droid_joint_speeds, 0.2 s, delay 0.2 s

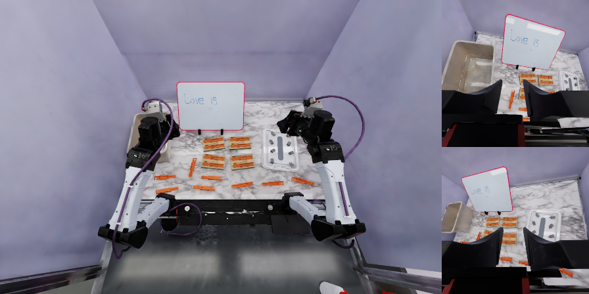R joints 4 56 73 -38 -10 14, 299 -246 344, 90 23 -38, 12 -95 -29, 50. L joints -13 53 69 -37 -9 -18, 293 258 335, 93 -4 -36, 4 -97 22, 53. Camera -169 40 957, 49 0 -87, -1 -100 0

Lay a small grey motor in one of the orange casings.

[-0.01, 0.90, 0.08, -0.02, 0.10, -0.61, 0.42, 0.58, -0.11, -0.33, -0.72, 0.36, -0.94, 0.39]
